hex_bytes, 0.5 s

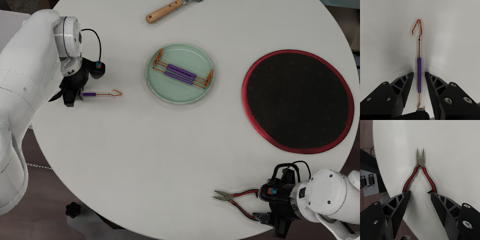R 225 851 123, -33 94 8, 25 0 97, 48. L -223 852 404, 0 100 0, 3 0 -100, 25. Camera 865, 4 93 36, 100 -5 0

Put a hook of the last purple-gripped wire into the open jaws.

8537FF72D8018008099B78088107B3800800800FFF
